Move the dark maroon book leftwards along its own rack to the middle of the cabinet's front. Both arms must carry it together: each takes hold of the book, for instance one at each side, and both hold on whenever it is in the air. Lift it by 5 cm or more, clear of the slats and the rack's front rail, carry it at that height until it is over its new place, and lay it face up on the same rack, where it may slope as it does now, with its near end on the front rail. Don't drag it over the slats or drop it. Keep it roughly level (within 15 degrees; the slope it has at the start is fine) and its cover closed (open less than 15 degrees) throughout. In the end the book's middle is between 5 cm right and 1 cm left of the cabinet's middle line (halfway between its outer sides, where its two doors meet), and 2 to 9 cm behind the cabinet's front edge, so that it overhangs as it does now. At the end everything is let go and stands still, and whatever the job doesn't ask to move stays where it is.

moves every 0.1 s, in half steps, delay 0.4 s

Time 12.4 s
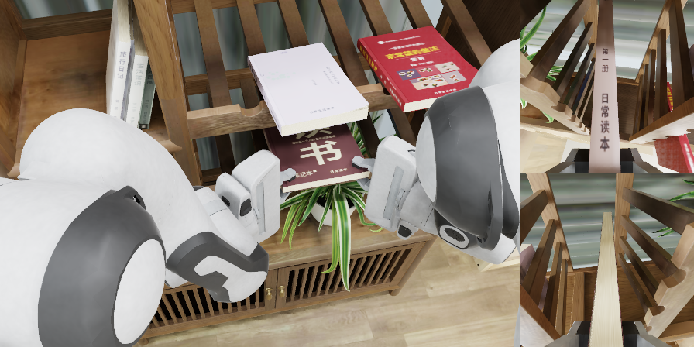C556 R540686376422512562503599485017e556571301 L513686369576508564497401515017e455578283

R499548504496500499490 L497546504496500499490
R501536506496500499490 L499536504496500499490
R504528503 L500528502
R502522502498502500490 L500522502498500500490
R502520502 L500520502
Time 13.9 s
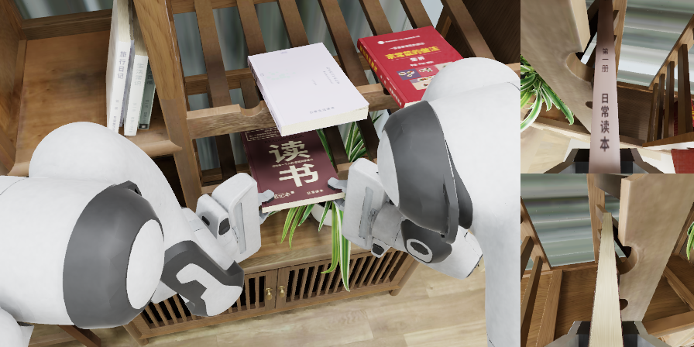C556 R533703375423516561504598479017e552581309 L505702368576510564496402521017e453588289

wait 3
R502502500498500500525 L498502500498500500526
R502502500498500500525 L498502500498500500526
R502502500498500500525 L498502500498500500525
R494502497 L509498497
R492502497 L509500497
R496502497
hold
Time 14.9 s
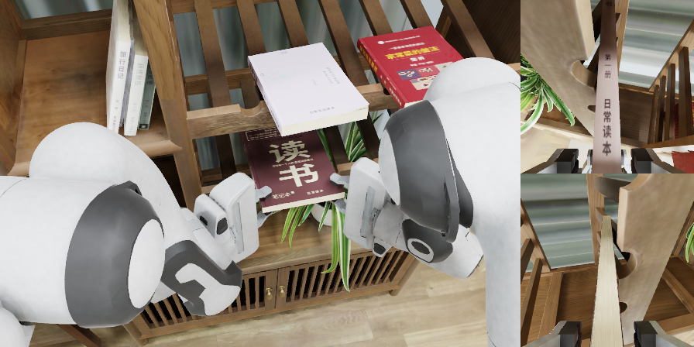C556 R534703375423516562504598479043e552581309 L504703368576511564496402521044e453588290

hold
hold
R514496488500500500523 L486498488500500500524
R530494476500500500523 L470496475500500500524
R546482465500500500527 L454484460500500500526
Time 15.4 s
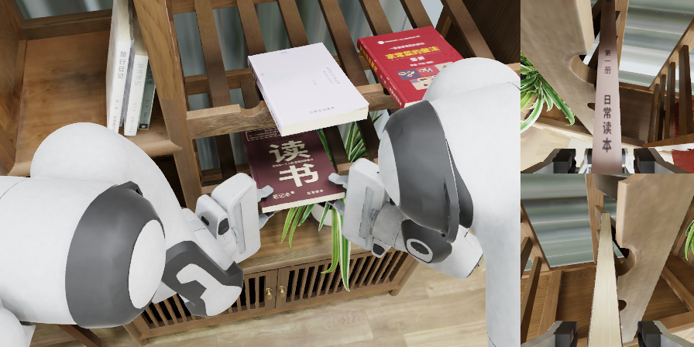C556 R533703375423516561504598479043e553581309 L505703368576511564496402521042e453588289

R546474465502500500511 L456474460500500500511
R535472469502498500509 L465474466500500500508
R533458469 L467462468
R538444468 L461446465
R528456478 L474456475
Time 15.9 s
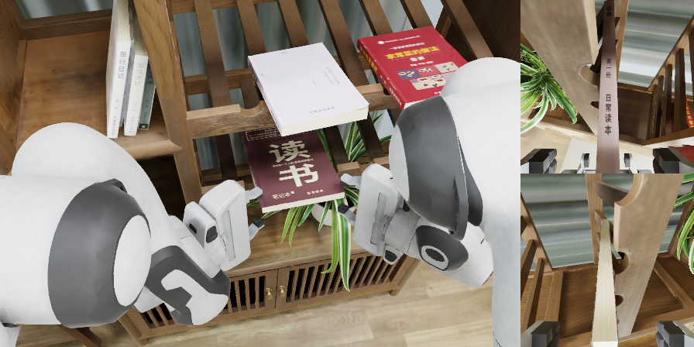C556 R541701369423517562504598479076e555578307 L498701362576511564496402522077e450584287

R510484489 L492482489
R494508501 L506508501
R496506501 L502506502
L498496502
hold
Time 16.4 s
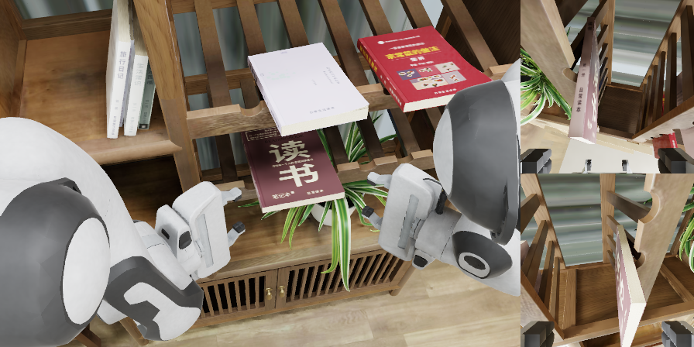C556 R548692364423516561504598479076e560570301 L491692356576511564496402522077e446575281

hold
hold
hold
hold
hold
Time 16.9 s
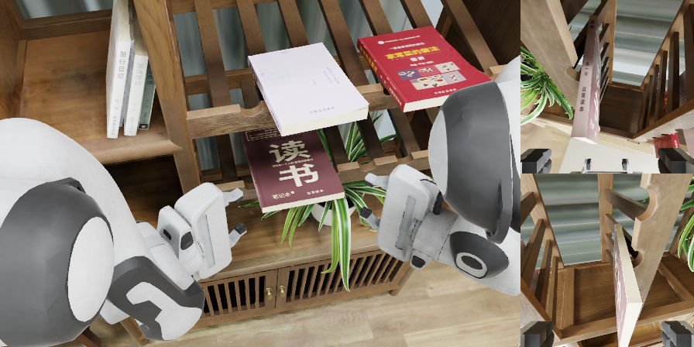C556 R547692364423516561504598479076e559571301 L491693357576511564496402522077e447575281

hold
hold
hold
hold
hold
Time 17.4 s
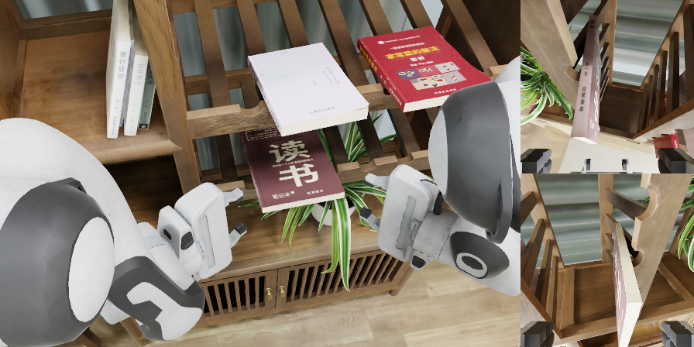C556 R547692364422516561504598479076e559571301 L491693357576511564496402522077e447575281

hold
hold
hold
hold
hold
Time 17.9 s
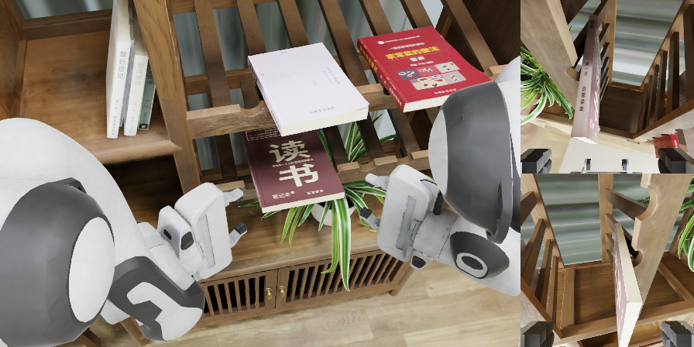C556 R547692364422516561504598479076e559571301 L491693357576511564496402522077e447575281

done
